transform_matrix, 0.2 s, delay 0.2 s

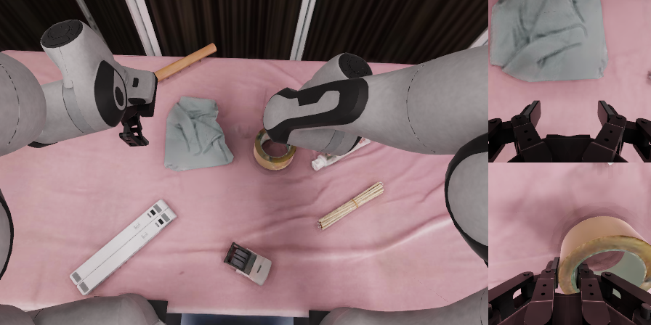R 493 -83 53, 7 29 -95, -96 26 1, 18. L 452 257 106, 1 -14 -99, -100 -5 0, 70. Camera 90 1 853, 36 1 -93, 6 -100 1
right matrix: -0.253 -0.964 0.075 0.493 -0.919 0.264 0.293 -0.083 -0.302 0.006 -0.953 0.053; gripper: 0.018
left matrix: 0.051 -0.999 0.005 0.452 -0.988 -0.051 -0.143 0.257 0.143 0.002 -0.990 0.106; gripper: 0.070

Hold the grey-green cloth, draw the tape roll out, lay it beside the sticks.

right matrix: -0.118 -0.992 0.043 0.421 -0.943 0.125 0.309 -0.105 -0.312 -0.004 -0.950 0.055; gripper: 0.000
